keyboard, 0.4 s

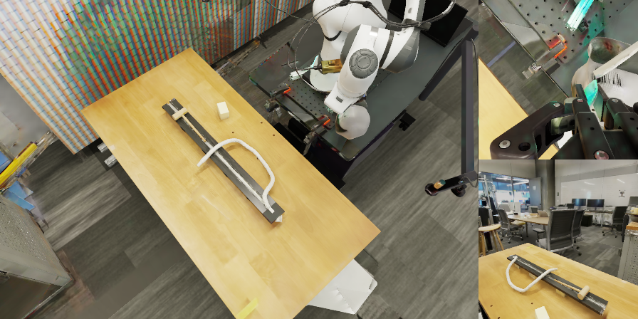R 354 943 696, 14 94 32, 99 -15 1, 15. Camera 1218, 0 89 46, 100 0 0

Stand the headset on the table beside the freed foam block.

> a55 s19 q2 x15
